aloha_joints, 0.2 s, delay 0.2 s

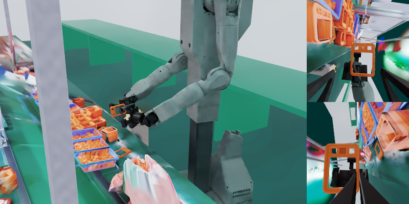R joints -4 2 0 55 -51 -52 40, 539 -10 149, 47 88 -12, -15 -5 -99, 6. L joints 2 10 -12 -61 78 51 28, 534 57 168, 49 -87 -12, 19 -2 98, 89. Torso joints -30. Base. Camera 930 1804 897, -29 -89 -34, -95 31 0
[0.034, 0.174, -0.208, -1.069, 1.367, 0.884, 0.497, 0.99, -0.073, 0.038, -0.008, 0.953, -0.884, -0.914, 0.692, 0.06, -0.030, 0.000, 0.000, 0.000]

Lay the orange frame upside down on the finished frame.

[0.071, 0.210, -0.319, -1.031, 1.486, 0.842, 0.500, 0.99, -0.070, 0.015, 0.029, 0.937, -0.985, -0.901, 0.662, 0.00, -0.030, 0.000, 0.000, 0.000]
